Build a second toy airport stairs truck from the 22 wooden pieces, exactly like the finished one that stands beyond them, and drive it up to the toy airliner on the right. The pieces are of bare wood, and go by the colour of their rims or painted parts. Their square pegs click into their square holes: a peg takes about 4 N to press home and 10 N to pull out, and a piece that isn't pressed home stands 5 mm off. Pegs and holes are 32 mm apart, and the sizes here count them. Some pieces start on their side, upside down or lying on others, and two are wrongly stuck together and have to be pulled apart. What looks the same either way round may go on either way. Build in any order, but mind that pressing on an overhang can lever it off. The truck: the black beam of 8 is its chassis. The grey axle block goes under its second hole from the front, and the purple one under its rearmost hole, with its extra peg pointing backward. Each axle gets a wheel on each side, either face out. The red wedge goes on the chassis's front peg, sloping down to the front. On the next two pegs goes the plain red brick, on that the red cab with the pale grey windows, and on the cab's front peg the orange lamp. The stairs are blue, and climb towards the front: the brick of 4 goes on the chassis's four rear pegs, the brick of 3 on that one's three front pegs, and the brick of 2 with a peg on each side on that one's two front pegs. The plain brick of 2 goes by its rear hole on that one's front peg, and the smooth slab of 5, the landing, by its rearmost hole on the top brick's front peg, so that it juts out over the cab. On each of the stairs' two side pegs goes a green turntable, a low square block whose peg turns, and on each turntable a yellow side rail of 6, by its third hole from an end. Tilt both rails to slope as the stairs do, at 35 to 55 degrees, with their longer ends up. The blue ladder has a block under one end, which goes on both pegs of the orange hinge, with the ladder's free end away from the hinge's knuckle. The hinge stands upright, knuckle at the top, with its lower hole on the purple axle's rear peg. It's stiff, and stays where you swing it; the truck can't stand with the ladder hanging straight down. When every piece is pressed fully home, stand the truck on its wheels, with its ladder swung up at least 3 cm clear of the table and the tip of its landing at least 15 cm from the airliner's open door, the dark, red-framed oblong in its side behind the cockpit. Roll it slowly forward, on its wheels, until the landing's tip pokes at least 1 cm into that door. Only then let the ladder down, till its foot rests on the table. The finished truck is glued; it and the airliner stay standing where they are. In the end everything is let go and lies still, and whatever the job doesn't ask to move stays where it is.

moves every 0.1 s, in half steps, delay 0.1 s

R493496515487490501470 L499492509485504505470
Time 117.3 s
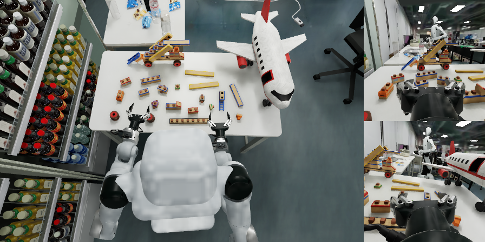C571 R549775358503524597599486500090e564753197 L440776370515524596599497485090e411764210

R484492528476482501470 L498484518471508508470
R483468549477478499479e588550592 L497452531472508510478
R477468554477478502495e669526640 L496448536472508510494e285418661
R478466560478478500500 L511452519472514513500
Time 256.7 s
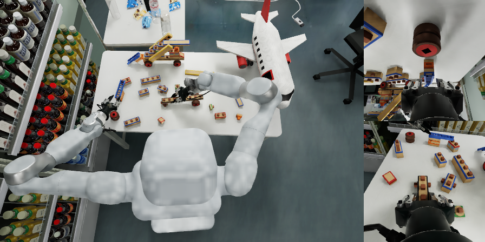C571 R480797382433574494491500600031e582685338 L399789387516550585402500519041e354695258

R500500500500500500470
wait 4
R500484500499504502490 L498492484494506506527
R500468500496508502490 L495484471487512513527
R497460501488518507490 L491476473484516518519
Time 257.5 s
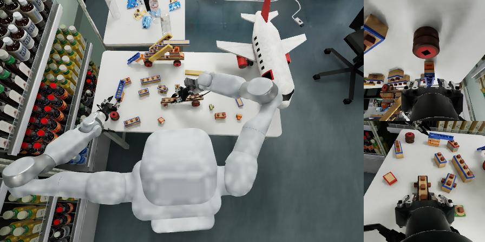C571 R480796382433574494493501600031e583684337 L398789385517554582403497522056e354695256

R494462501484526511490 L495474478483520520505
R491468496481528511490 L492474478483522520500
R484468492481526511490 L491478477483522520500
R474468488481526511490 L488478478482522517500
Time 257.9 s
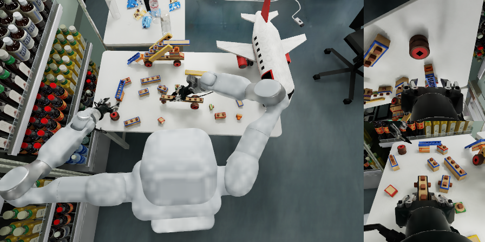C571 R478788382428569499511513599031e588684335 L397786378520568571408488538068e354695248

R473472487479526510490e529522485 L489478476482524517500
R470474483478526512490e526526486 L484480478482524517500
R469472485477526514490 L484482478480526516500
R469476482477524514490 L484482478481528514500
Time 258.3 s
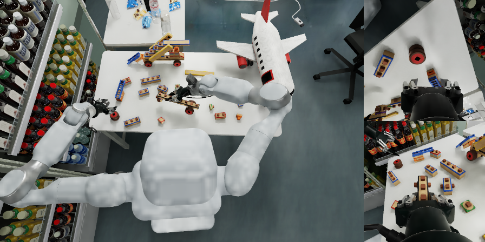C571 R473783380423563503528530591031e593687332 L395783371523580555419484557068e354695247

R468476484479524515490 L484480480483526515500
R469480482477524514490 L484484478482526513500
R466480483477522514490 L489484476481528511500
R466478483476522515490 L485486476481528511500
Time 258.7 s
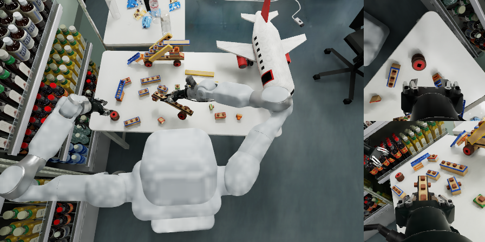C571 R466779377418556508540548578031e595691331 L393781365525589537435487574068e354693252

R468478484476522515490e513532491 L486486477482530510500
R468480484476520515490e510534492 L486494474481530507500
R466478483475520517490 L487504472481530507500
R473482487479518515490 L494520484485524505500
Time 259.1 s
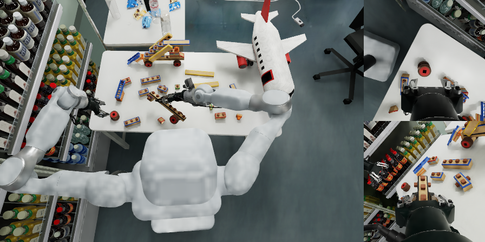C571 R460775374414549512545565561031e597696330 L391779359525595519454495589068e355689259

R479486489484514511490 L501528498491514503500
R484488492487510509490 L504532498492510502500
R485488493490508508490 L504528498493508500500
R492492497495504504490 L501518498496504500500
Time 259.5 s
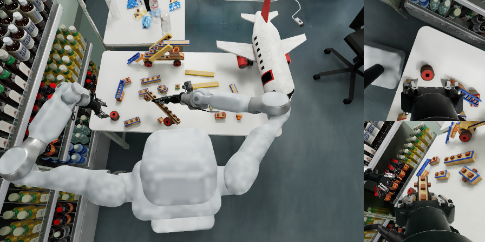C571 R455772372411544515545576547031e597700329 L392784358525596509465500594068e356687266

R492492497492504505490 L499508497
R489490498491506506490
R487492494491508506490
R485492493490508508490
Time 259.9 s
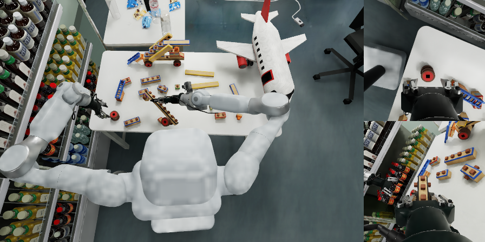C571 R454771372411542516545580541031e597701329 L392785358525596508465501594068e356687268

R484490492488506507490
R489492495492504505490
R493494496e502510497
Re502510497
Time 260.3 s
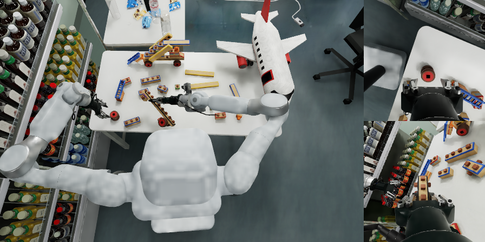C571 R452770371410540517543583535031e597703329 L392785358525596508465501594068e356687268

hold
R502496501
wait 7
L504520500
L510536499
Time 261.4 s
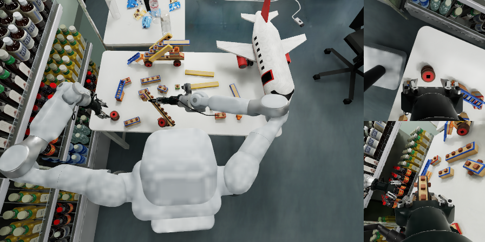C571 R452770370410539517543583535031e597704329 L392786358525596508465501594068e356687268

L507530497
L507524500
L507524504
L506526502
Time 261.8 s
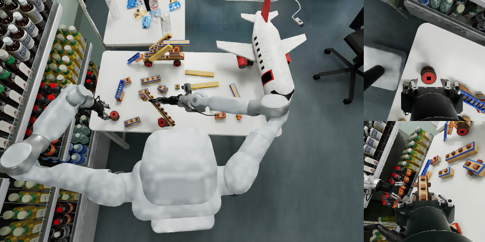C571 R452770370410539517543583535031e597704329 L394792358525596508465501594068e357687270

L503522502
L503518502
L503516502
L503514502
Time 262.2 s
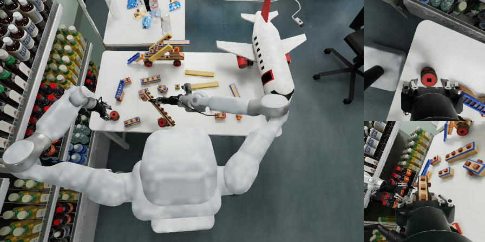C571 R452770370410539517543583535031e597704329 L394796358525596508465502594068e357688272

L503514502
L502514501
L502508501502500501460
L500502500502500501460
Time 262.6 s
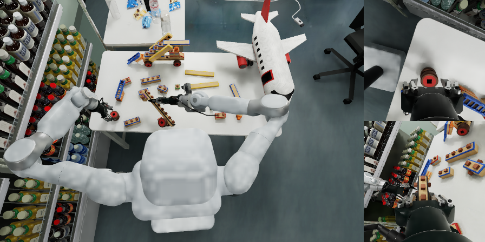C571 R452770370410539517543583535031e597704329 L395798358525596508465501594058e357688273

L500500500500500500460
L497500501499500502460e501492506
L499500502499500502460
L499500502500500500460
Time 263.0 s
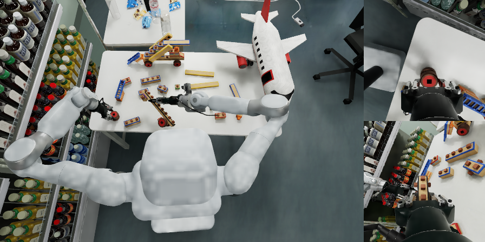C571 R452770370410539517543583535031e597704329 L395798358525597508465501594051e357688274

hold
hold
hold
hold
L499480502503498499490
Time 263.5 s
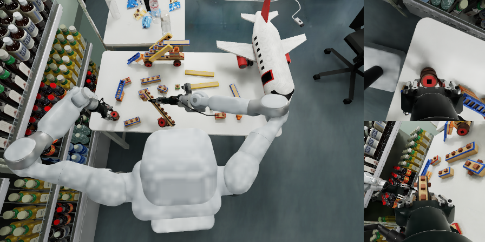C571 R452770370410539517543583535031e597704329 L395798358525596508465502594051e357688272

L499460502505496496490
L522436507510490488490
L544422514515486481490
L566420519518486476490
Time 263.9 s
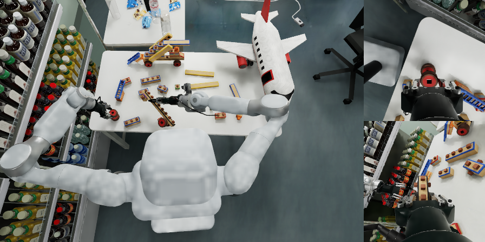C571 R452770370410539517543583535031e597704329 L397790359530594514460499592051e356688267

L579424522518486476490
L584430521517486478490
L585430519517486478490
L588434518515486476490
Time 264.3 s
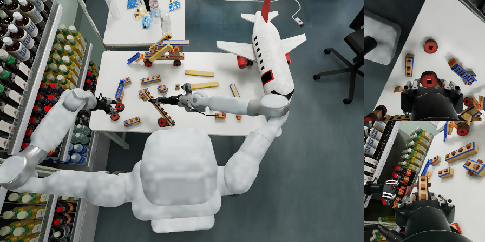C571 R452770370410539517543583535031e597704329 L414774364544584531447496585051e355690258

L587436520513486475490
L579446518512490477490
L563460512509492482490
L551470509507494485490
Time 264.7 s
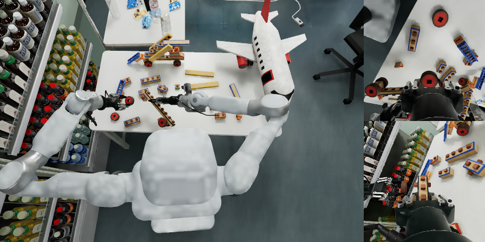C571 R452770370410539517543583535031e597704329 L428764368552575541440498580051e354691255

L539478506506496490490
L531494508504498493490
L528506508503498492490
L526510507502498494490
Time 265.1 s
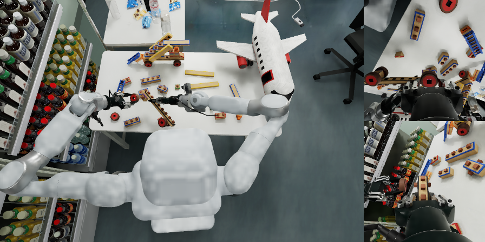C571 R452770370410539517543583535031e597704329 L435761370556569546437499578051e354692256

L521510504
L519506503502500497490
L517506504
L515508503500500496490
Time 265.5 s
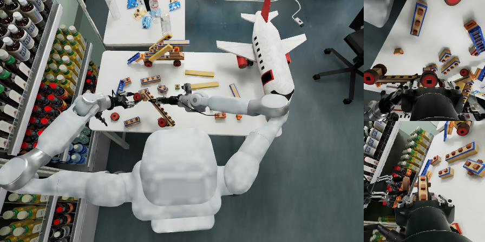C571 R452770370410539517543583535031e597704329 L438763372557567548436500577051e355691259

L517504504
L511506505501498498490
L508502503e499508502
L507500497
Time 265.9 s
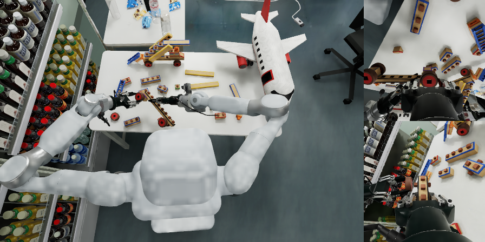C571 R452770370410539517543583535031e597704329 L440764373557566549435500576051e355691260

L504498498
hold
hold
hold
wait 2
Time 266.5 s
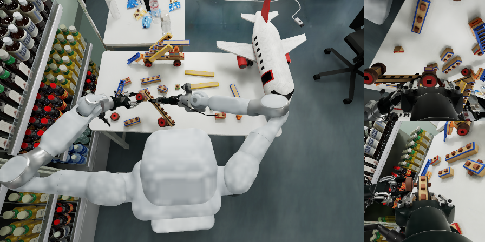C571 R452770370410539517543583535031e597704329 L441763373558566549435500576051e355692260

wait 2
L502504501499502497490
L503508502
L501510503
L502510504
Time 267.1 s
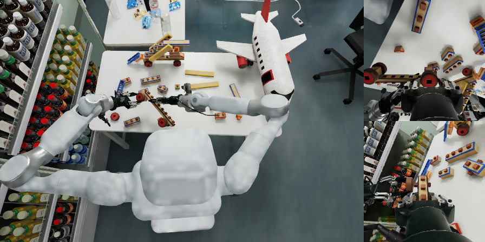C571 R452770370410539517543583535031e597704329 L441764373559565548436501577051e355692260

L504510505
L504510505
L503508502
L502504501
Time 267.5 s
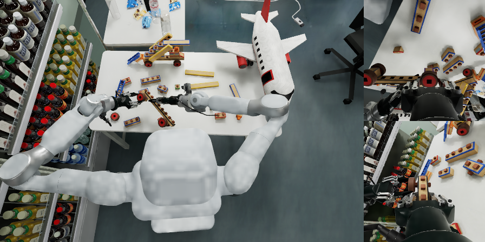C571 R452770370410539517543583535031e597704329 L442766373559565548436501577051e355692262

hold
hold
R497498501 L502506501
R496496500502498501490 L504510500
R494492498 L504512500507496497490
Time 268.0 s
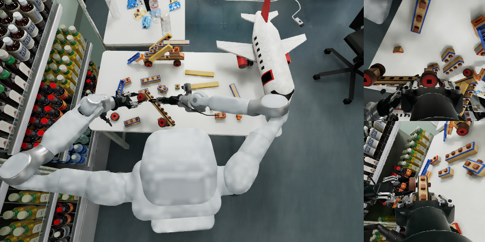C571 R452770371410540517543583536031e597704329 L442766374559565549436501577051e355692262

R492490495 L506514499512494496490
R491490492 L503512495500502493490
R489490491 L502508494488510490490
R489486495 L500504500483508501490
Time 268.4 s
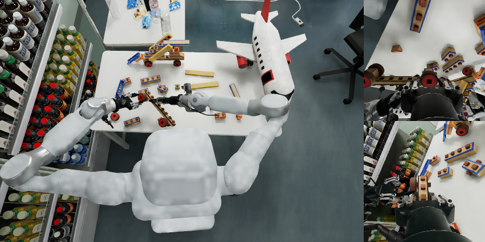C571 R452771371410540517544583536031e597704329 L443767374561561550436502577051e355693261

R491486496 L500504500483504515490
R491486496 L503500499498496518490
R491484496 L501500498510490514490
R490488494 L502504494509496501490
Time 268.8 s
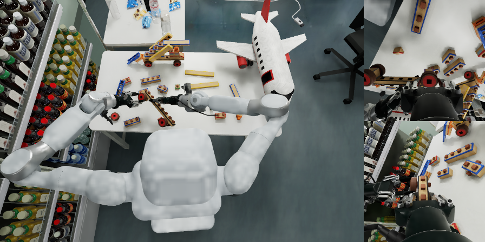C571 R452770371410540518544583536031e597704329 L443767375555567549434499575051e355691265

R490488494 L502506494502504489490
R494496494 L500504493498504492490
R499502497 L497500493
R502508501 L497494493
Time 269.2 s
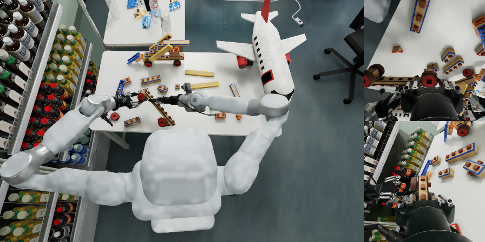C571 R452770371410539517543583536031e597704329 L443767374559564549435501576051e355692262

R505512503 L498494496
R507512504 L499496497
R508514505
R508514505
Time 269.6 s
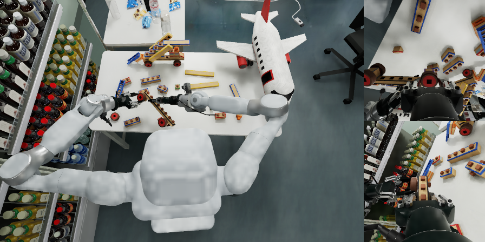C571 R451769370409538516541584537031e597704329 L442766373559565548435501576051e355692262

R508514505
R508514505
R508514505
R508512505
R508512505
R507512504
R506510506
R506510506
R506510506
R506508506
R507508504
R507508504
R506508506
R506508506
R506508506
R507508504
R507508504
R503504502
R500500500500500500490 L500500500
L500500500500500500514
L500500500500500500512
L500500500500500500510
R494490494 L494508501
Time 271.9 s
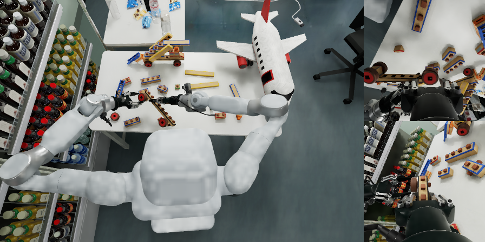C571 R452771371409539516542583536031e597704329 L443765373559564548436501577062e355692262

R493490496 L494508501
R495492497 L496508500
R497496498 L498506499
R497496498 L493494493
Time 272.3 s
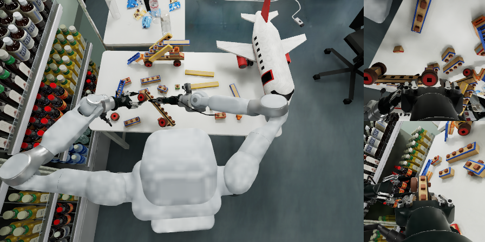C571 R452770371409538516541583536031e597704329 L442766373559565549436501576062e355692260

L484484488
L472466477
L463454472
R500500500516494498490 L470464473491490499506
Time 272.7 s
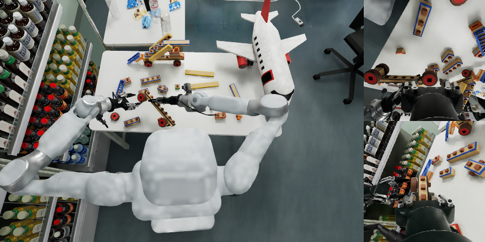C571 R451770370409538516541583537031e597704329 L437761369559565548436502577062e354693255

R501502498531486496490 L480478475479482499506
R503504499535484497490 L487500480472480499505
R503506502535486497490 L483516486472478499500
R506506506535488497490e502508497 L475522491472476499500
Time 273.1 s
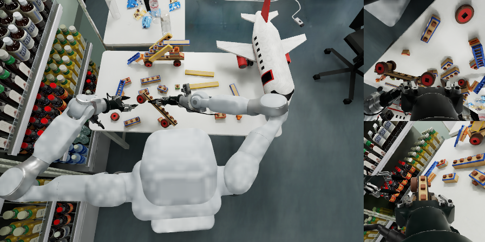C571 R451770370408536515538570560031e597704329 L433762364552573543425516564067e354693251

R503506502534486498490e502510497 L468520494472474499500
R506504506534488498490 L464518496473472502500
R507506507535488497490 L464516496473472502500
R505506503535488497490 L454520494469468504500e511402531
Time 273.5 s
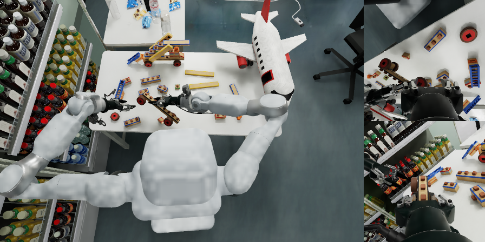C571 R452770370407534514531551580031e597704329 L428766363547580537416527547067e355688255

R504506505537488498490 L442522494468464506500e516400531
R505506503537488498490e502508497 L441520495473466509500
R505506503535488497490e502510497 L451518495474468507500
R506504506534488498490 L461518494475470505500e522434533
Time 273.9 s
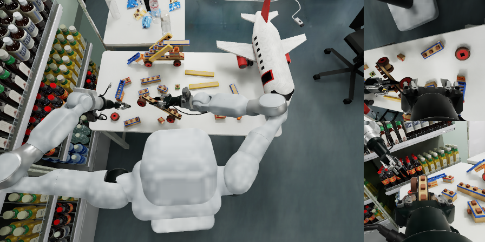C571 R452771369406532514523526594031e596704329 L419770361536589529407532518067e358673261

R507504507536488499490 L457518496477468506500
R507508504537490498490 L456520495478468508500
R505506503535490497490 L457518496480468509500e538426544
R503504502535488497490 L460520496480468509500e547420552
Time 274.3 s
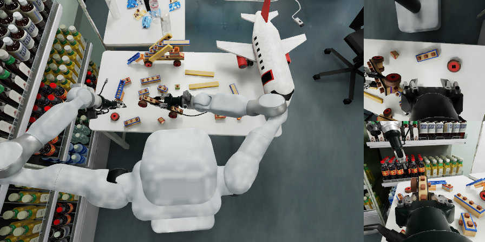C571 R453771370405529514514500599031e596704329 L411774360527594521405529491067e363661268

R504504505537488498490e501510498 L454520494479468510500
R506504506537490498490e502512497 L457524494481466511500
R507504507536492499490 L458524495481466511500
R507504507536490499490 L462524492482466510500e541464550
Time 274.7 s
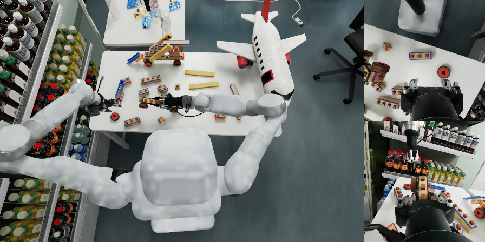C571 R453771370404527513505472596031e596705329 L403778359516598513409519464067e371650278

R507508504537490498490 L460524496485466512500e540472549
R504506505537490498490 L462528492484466514500
R503504502536490499490 L467530493484466514500
R504504505529494500490e503514495 L478532498488476511500
